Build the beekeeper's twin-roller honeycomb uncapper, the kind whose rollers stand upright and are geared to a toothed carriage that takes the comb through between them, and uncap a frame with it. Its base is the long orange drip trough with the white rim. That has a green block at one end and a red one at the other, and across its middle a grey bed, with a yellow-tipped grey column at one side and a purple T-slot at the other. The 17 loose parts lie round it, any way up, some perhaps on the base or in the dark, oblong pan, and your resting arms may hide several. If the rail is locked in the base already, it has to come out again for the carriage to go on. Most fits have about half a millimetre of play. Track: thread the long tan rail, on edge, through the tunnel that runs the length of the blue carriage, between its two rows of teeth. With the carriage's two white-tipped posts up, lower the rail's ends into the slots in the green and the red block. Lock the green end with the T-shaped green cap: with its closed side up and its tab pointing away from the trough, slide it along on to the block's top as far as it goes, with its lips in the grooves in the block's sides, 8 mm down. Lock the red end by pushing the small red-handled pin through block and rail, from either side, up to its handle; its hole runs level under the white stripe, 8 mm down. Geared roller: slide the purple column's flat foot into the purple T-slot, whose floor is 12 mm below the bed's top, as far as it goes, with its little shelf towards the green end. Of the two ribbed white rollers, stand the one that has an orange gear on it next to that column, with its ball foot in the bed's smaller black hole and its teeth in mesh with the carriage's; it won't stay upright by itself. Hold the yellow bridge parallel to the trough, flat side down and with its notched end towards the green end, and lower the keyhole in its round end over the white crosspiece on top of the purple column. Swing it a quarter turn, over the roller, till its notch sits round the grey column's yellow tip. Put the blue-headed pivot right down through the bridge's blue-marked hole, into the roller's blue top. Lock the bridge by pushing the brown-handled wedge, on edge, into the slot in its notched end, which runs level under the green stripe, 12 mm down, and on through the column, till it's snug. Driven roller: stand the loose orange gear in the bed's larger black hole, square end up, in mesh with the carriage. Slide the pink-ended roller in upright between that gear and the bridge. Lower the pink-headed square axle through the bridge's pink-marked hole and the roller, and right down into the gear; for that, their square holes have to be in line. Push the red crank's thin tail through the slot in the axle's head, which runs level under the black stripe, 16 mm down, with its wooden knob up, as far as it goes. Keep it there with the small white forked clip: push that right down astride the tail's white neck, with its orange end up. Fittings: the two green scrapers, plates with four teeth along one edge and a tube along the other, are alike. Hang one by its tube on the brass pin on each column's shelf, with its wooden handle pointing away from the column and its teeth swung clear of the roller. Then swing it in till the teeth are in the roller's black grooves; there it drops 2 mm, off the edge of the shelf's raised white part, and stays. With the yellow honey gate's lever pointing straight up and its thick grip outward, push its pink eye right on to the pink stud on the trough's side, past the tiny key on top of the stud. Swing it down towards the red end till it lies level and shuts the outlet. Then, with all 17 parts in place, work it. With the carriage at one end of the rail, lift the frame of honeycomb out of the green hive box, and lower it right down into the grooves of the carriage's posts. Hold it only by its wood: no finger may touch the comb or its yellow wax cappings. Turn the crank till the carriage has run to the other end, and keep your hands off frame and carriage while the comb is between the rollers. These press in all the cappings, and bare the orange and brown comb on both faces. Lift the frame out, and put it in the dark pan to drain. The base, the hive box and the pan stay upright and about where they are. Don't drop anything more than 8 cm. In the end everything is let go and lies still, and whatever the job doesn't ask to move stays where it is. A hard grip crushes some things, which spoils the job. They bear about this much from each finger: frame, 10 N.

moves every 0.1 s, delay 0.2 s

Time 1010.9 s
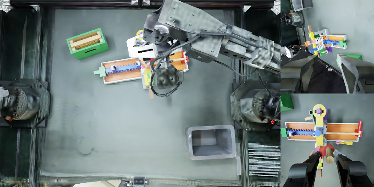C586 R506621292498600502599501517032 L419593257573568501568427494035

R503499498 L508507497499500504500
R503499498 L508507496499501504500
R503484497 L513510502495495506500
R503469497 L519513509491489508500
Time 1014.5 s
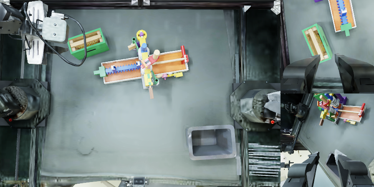C586 R568589254430571502565562543032 L441625299532594513500486599026

R498505499499499497500 L504533523492481503500
R498505498499499497500 L504531520493483503500
R498505498498499497500 L503528517494486503500
R498505498499499497500 L504525512496491502500
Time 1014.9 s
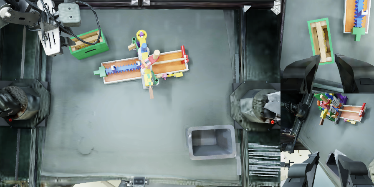C586 R568589254430571502565562543032 L442634306526596512477494597026

R498505499498500497500 L504521508497494501500
R498505498498500497500 L504520505497496500500
R498505498498499497500 L502519503497497501500
R498505498499499497500 L501518502497498501500
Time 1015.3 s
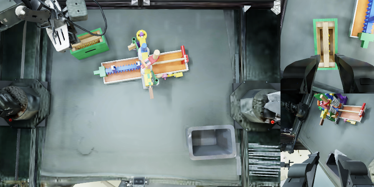C586 R568589254430571502565562543032 L443640309524596513470495595026

R498505499499500497500 L501516500497498501500
R498505498498500497500 L501516500497498501500
R498505497498499497500 L501516499497498501500
R497505498499499497500 L501516500497499501500
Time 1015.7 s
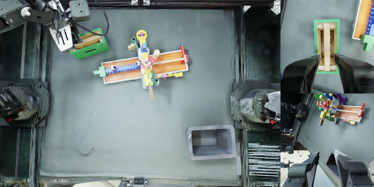C586 R568589254430572502565562543032 L444642310524596513469495595026

R497505498499499497500 L501515499497499501500
R498505498 L500512499
R498505498498499498500 L500511499
R497505498498499497500 L499510499
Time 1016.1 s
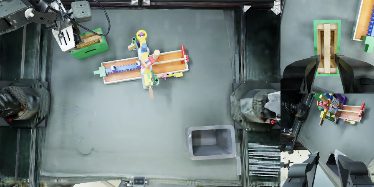C586 R568589254430572502565562543032 L444644310524596512468496595026

R498505499498500497500 L499510498
R498505498498500497500 L499510498497499502500
R498505498498499497500 L499509498
R498505497499499497500 L500509499
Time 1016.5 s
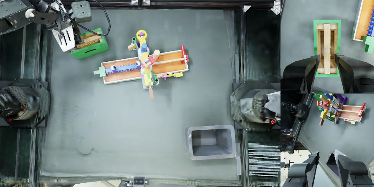C586 R568589254430571503565562543032 L444644310524596512468496595026

R498505498499499497500 L500508499
R498504497499498497500 L500508499
R497504498 L500508499
R497504498498500498500 L500507499
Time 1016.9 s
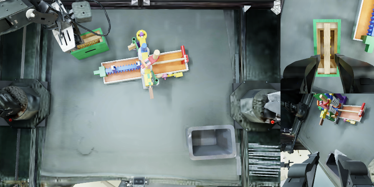C586 R568589254430572502565562543032 L444645310524596512468496595026

R497505498498499497500 L500508499
R498505499499500497500 L500507499
R498505499499500497500 L500507499
R498505498498499497500 L500507499
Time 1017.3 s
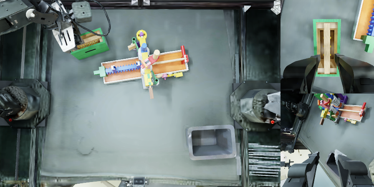C586 R568589254430571503565562543032 L444645310524596512468496595026

R497504497498499498500 L500507499
R498504499498500497500 L500507499
R498505498499499497500 L500506499
R498505498499499497500 L500504500
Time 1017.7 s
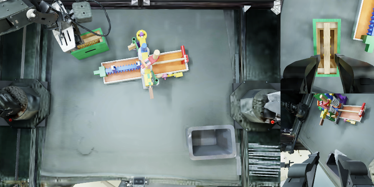C586 R568589254430571502565563543032 L444645310523597511468497595026

R498505499499499497500 L500503500
R498504498498499497500
R498504498498499497500
R498504499
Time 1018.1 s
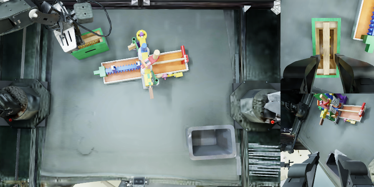C586 R568589254430572502565562543032 L444646310522597510468497595026

R497504498
R497505498498500497500
R497504498
R497504497
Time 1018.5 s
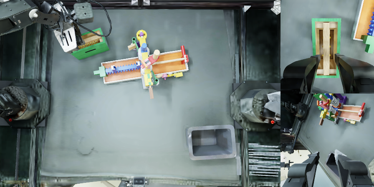C586 R568589255430572503566562542032 L444646310523597510468498595026

R497504498
R497504498
R497504498
R497504498
